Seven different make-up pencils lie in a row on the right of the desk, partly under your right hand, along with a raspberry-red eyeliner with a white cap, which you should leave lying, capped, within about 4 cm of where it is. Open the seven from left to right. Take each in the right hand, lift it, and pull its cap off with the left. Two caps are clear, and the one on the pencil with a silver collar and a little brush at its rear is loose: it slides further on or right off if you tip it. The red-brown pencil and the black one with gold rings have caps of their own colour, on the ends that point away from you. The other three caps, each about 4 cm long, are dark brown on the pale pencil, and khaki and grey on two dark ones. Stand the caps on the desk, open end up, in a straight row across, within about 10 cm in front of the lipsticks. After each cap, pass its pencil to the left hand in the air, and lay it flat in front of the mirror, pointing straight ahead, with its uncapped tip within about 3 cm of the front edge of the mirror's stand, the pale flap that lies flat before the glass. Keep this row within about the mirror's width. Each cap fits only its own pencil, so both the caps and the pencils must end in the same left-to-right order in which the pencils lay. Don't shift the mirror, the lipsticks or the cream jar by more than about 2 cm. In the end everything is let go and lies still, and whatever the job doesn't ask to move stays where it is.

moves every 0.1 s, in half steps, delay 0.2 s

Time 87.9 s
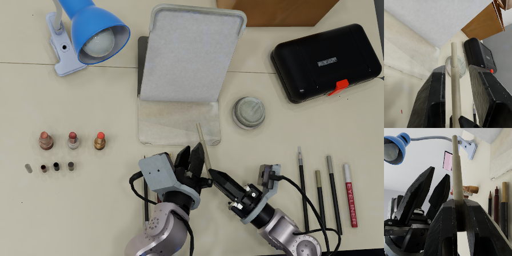C568 R553695292422500563513598517009e601690221 L546690301531531590561421506023e514692223

L525524511
L518518509
L508508504502500504477
L504502502502500502477
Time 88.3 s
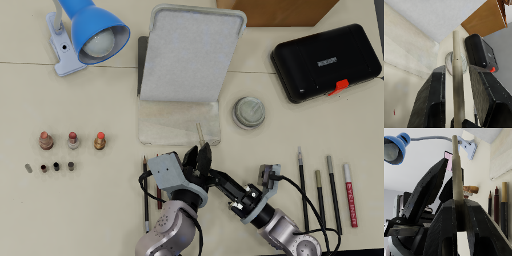C568 R553695292422500563513598517009e602690221 L551694302531531590561421506023e517692223

L500500502502500502489
L498500502500498502492
L498500502500498502492
L498500500500498502492
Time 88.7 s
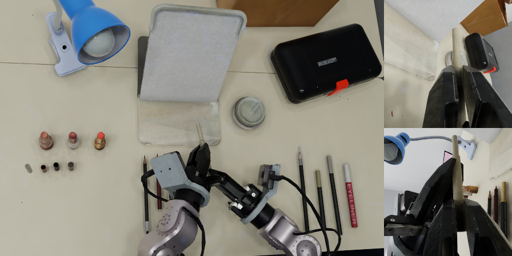C568 R553695292422500563514598517009e602690221 L552694302532530590561421505009e517692223

hold
hold
R498500500500500500514
R500500500500500500507
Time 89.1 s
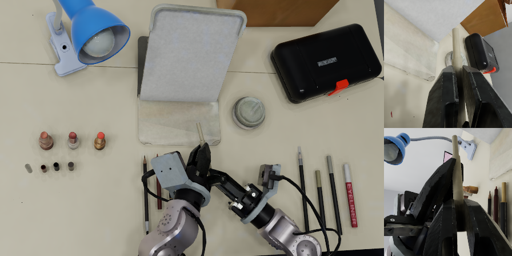C568 R554695292422500563514598517009e602690221 L552694302531530590561421506009e518692223

hold
hold
hold
hold
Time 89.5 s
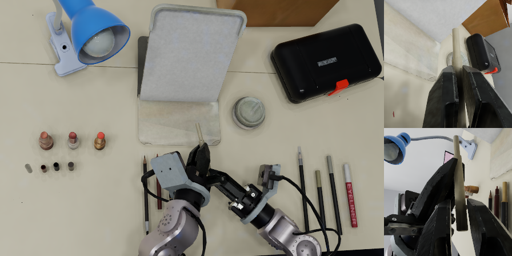C568 R553695292422500562513598517017e601690221 L551694302530531590562422506009e518692223

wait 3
R518498503
R534496506500502496500
R568500504501504478500
R592506499502508460500
R605514487505512438500 L500502500500500504492
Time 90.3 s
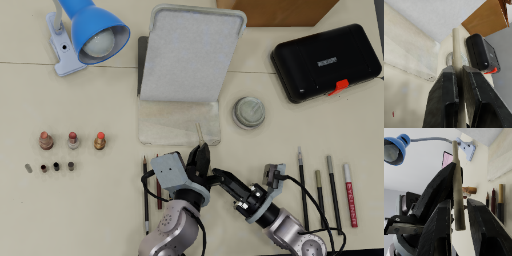C568 R557695292422502563517597517016e604689221 L551694302530531590562421506009e518692223

R605516484506516426500e544476460 L498504498498502506492
R609518482508518416507e540474458 L493520490491504526492
R615520482509520412507 L489532483486506545492
R619522480509520410505 L485544475481510563492
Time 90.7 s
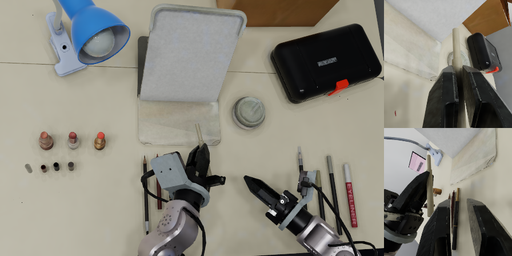C568 R575699289432528568552584516017e614685216 L551695302530533590564423507009e517692224

R617520482509520412500 L482550471476512573492
R621518484511520412500 L478556469474512577492
R625516485511520410500 L478556469474512577492
R609512488510518422500 L479554475479508563492
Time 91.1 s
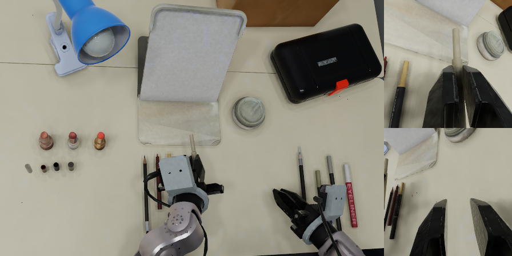C568 R593704284461555574588547512023e620679209 L549702298520553583587452509009e514691227

R593506493509514434500 L481550481483506549492
R558502497506510460500 L489544489491502528492
R532502498503506478500 L492540498497500512492
R518500499500504492500 L494532502
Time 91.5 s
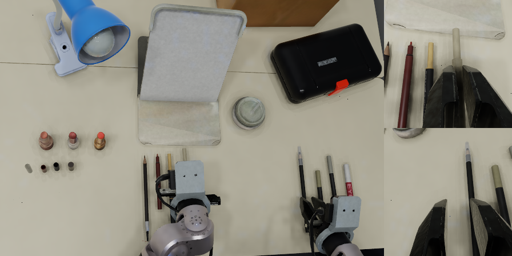C568 R609706282491561579600507506023e622675204 L546711293505566575599485507009e515690230

R514500499500504494500 L494522504
R514500499 L496512504
R514500499 L494506504
R512500499 L494502504500496502514
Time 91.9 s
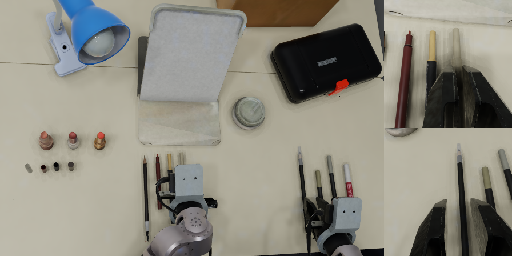C568 R611706282495561579600502505023e622675203 L546715293503567575599488507009e514690229

R508500500 L496502502500498502510
R506498500 L496502502500498502507
R504500500 L494502502
L494502502
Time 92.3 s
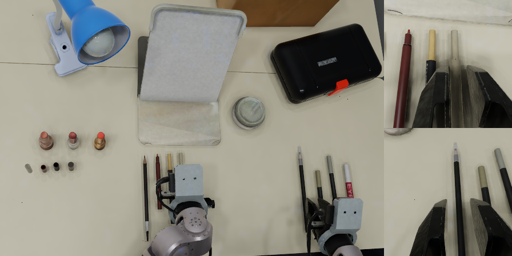C568 R612706282497561579600500504023e622675203 L546716293503567575599488507019e514690229

L496500502
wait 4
R500506506 L504490502504502500500
R499510512 L508480504510502501500
R497526526 L518456507522508501500
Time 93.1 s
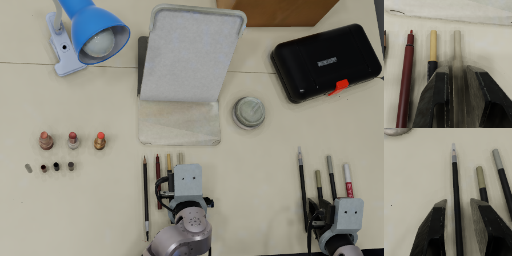C568 R613706282498561579600500503023e622675203 L545716293502567575599489507019e514690229

R494542538 L528438509532512500500
R494548532 L524446507526512499500
R497548522 L518464505516508499500
R496540508 L510482503508504500500
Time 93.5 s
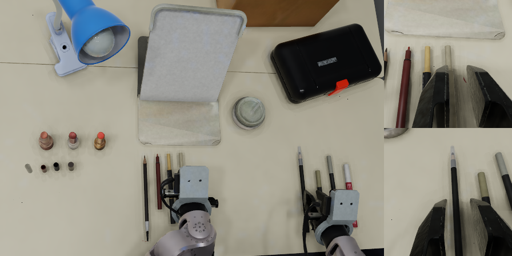C568 R613710287498560580600500503023e621677207 L547710294504557582599489502019e514690229

R496532506 L506492500
R494516502 L504496500
R494506504 L504496500
R492504502500496502476 L504496500
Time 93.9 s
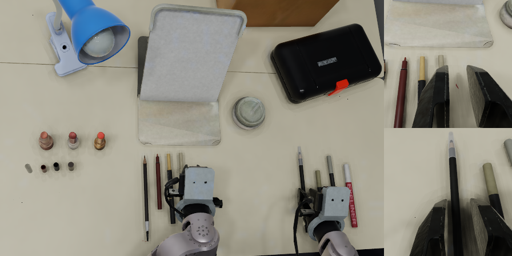C568 R613717289498561579600499502023e619679209 L549707295505553584599490500019e514690230

R492504502500496502476 L504496498
R492504500498498502489 L504496500
R492504500498498502493
R494504498498498502493
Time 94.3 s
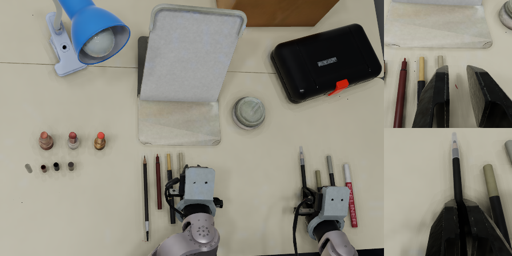C568 R613717289498560580600500503007e619680209 L549707295506553585599490500019e514690230

R494504498498498502493
R496504498
R496504498
R498502498
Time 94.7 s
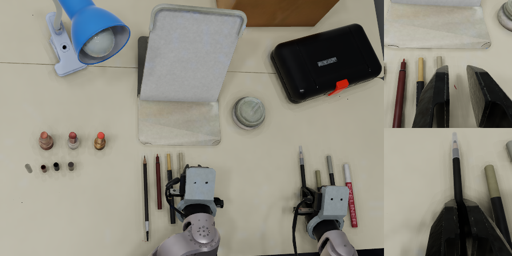C568 R613717289498560580600499503007e619680210 L549706295506553585599489499019e514690230

hold
hold
hold
hold
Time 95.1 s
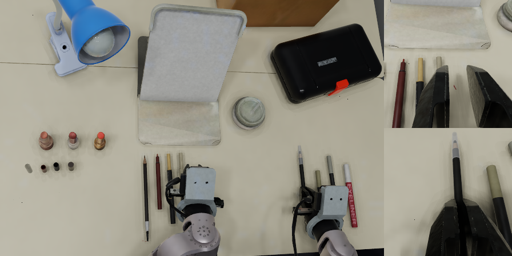C568 R612717289497560580600500504007e619680210 L549706295506553585599489499019e514690230

R500492498 L500502500502502504500
R500482498 L498500500503502510500
R486456501500494500493 L498500500513506529500
R474430505502486500493 L496500500522508545500
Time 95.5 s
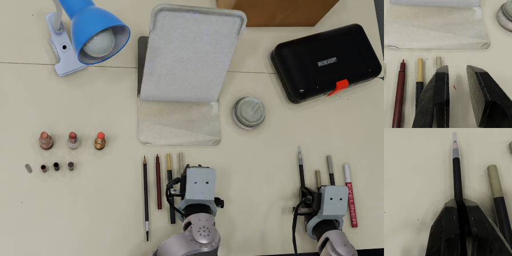C568 R612717289496561579600500504007e620679210 L549706295506552585600490499019e514690230

R435416511506468502493 L494500500527510558510
R403416515508452504493 L494500500531510562510
R381426514508442506493 L490492499531510564506
R371434509506436506493 L486484499533510566500
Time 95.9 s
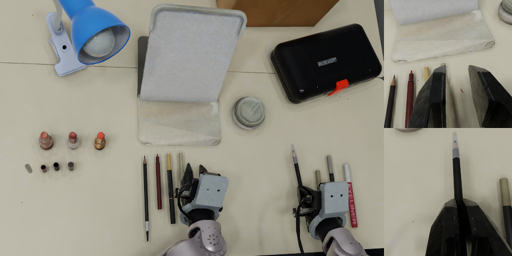C568 R605708288486563576598501517007e622676213 L550706295499542591598516493025e513689232

R370440505504436506493 L480472499533510566500
R372440505504436506493 L474466499533510564500
R374444503502436506493 L472462499531510564500
R376448501500436506493 L476458497531510562500
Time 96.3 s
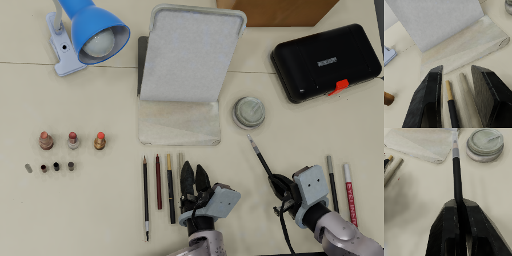C568 R583696291456560566584503554007e624673225 L547702295494522597584554493028e511687235

R398458503498448504493 L476456497533510562500
R416464504500458504493 L476456497533510562500
R454480506500476502493 L474456497533510564500
R480488509502490502493 L474458497533510564500
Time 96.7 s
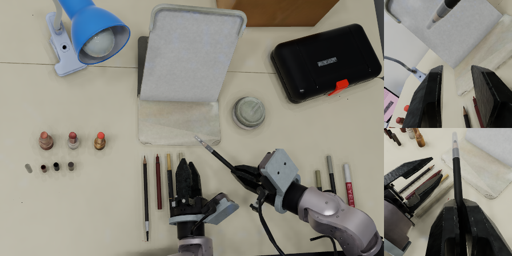C568 R561688290432559544558506581007e620669240 L543696295496502600558582500028e507685238

R495490510 L476460497533508560500
R495484514508502502493 L478462497531508558500
R495482514510502505493 L484470499524506541500
R497480514510502505493 L488480499517504527500
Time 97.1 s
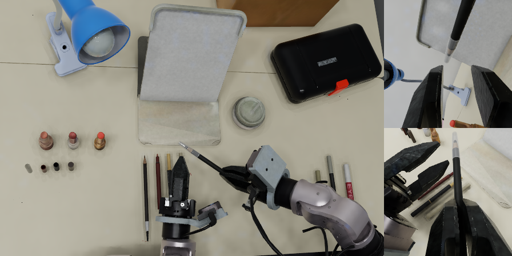C568 R558688289429561537552509585007e618668244 L540689295506484599525596514028e502681242

R497482512508502502493 L492488500509500511500
R500488508 L494490502506498504500
R500492506 L494490502
L496492502
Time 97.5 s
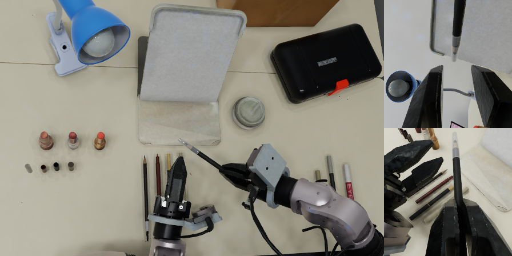C568 R557686291429559539552506585007e618668244 L538687294513478597510597520028e500678243

L496492502
L494492504
L494494504
L496496504
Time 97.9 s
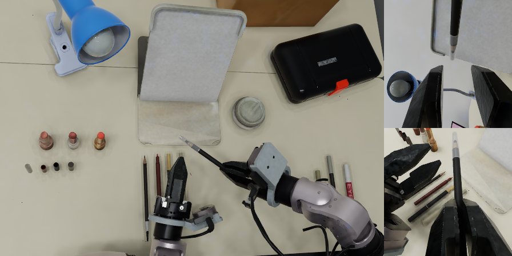C568 R557686291429558540552506585007e618667244 L538686294513478597510597521028e500678243

L498498502
hold
hold
hold
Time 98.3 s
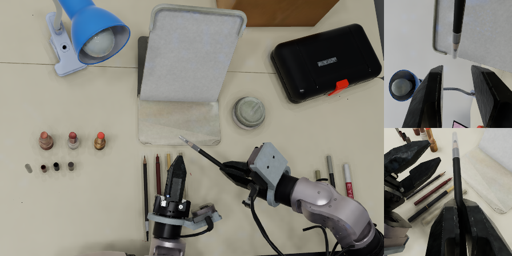C568 R557686291429558540552506585007e618667244 L538686295512477597510597522028e500678244

hold
L504498504
L505498510
L515494527
L524492539
L522494537
L513500529
L505502516496500500472
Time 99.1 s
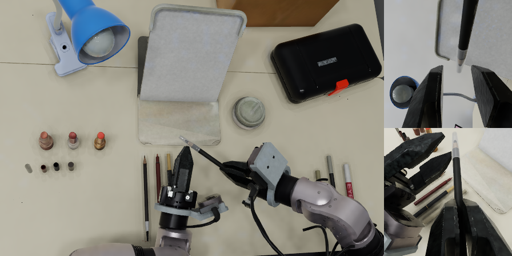C568 R557686291429558540552506585007e618667244 L541683299512475596510597524028e503677246

L501502510496500500472
L502504504496500500486
L502500502498500500492
L500500502500500500492
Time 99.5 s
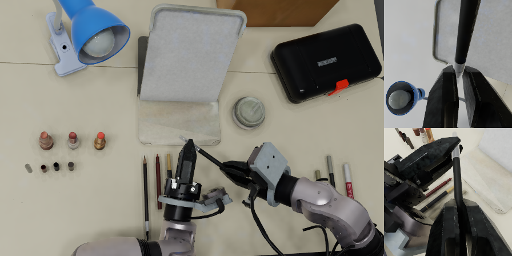C568 R557686291429558540552506585007e618667244 L542683302512476596510597523009e504676248

L500500502498500500492
R502500498 L498500504
R504500496 L494500504
R511502491 L481500511
R517502487 L473500517
R517500489 L473498517
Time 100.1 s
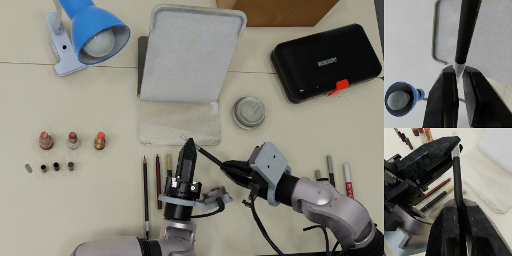C568 R558686291429558540553506585007e618667244 L542683302512477597510597522009e504675248

R515500489 L479498513
R508500492 L485500509
R504500496 L494500504
R498496498
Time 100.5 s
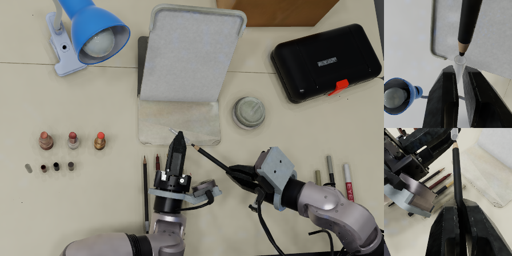C568 R560686290430559540553506585007e620667242 L537683305512477597510597522009e501674249

hold
hold
hold
L497500490
L493500480
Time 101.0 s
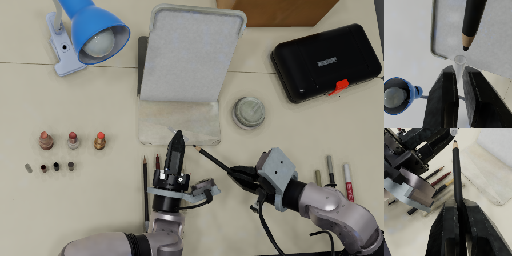C568 R561686289430559540553506585007e620667241 L537683305512477597510597522009e500673248

L485500447498498492492
L476498421499496484492
L478494425492490462492
L485488443489484443492
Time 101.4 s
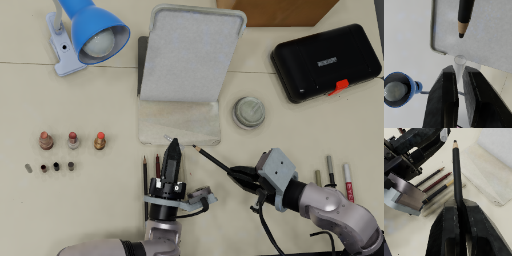C568 R561686289429558540553506585007e621667241 L535684300511479597512597520009e498675246

L491488474486478429492
L495492490482476425492
R500504500496502508493 L482498503482476423492
R498506500491506516493 L470508502480478423492e523532451
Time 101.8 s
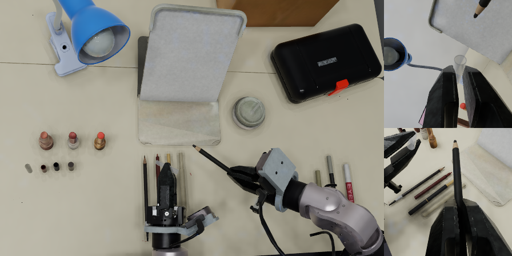C568 R561686289429558540553505585007e621667241 L532684291495486599541590515009e498682236

R494510504480514529493 L442526505482478423492e495522440
R490510505474518541493 L424534506484478421492
R492512508472522547493 L405536511486476421492
R492512508471524549493 L409544509482480419492
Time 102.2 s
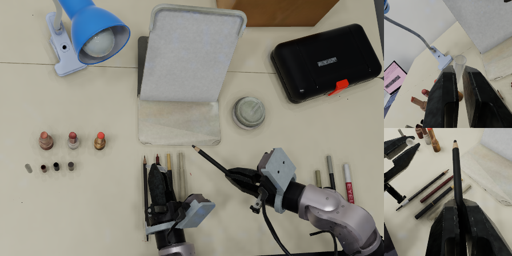C568 R560687289425553539555518582007e620670239 L525689291477506597575565513009e501687228

R492510508469524548493 L407546509484480419492
R490510507469524550493 L407546509484478419492
R492510508469524550493 L423540510485480433492
R490514505469522548493 L440536507489486445492
